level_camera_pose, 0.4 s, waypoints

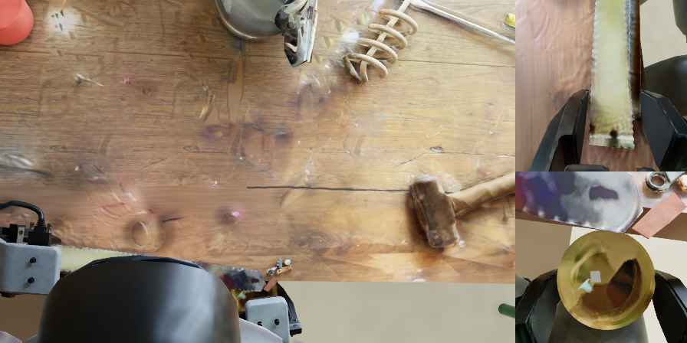R 128 908 -121, -7 72 69, 99 0 10, 60. L -123 839 -68, 58 81 -7, -10 -1 -99, 39. Camera 853, 15 99 5, 99 -15 0
R532727220493572569599500510060 L469710233558581493490499401039

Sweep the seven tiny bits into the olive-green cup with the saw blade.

R532727220493572569599500510046 L469710232557582493489499401036
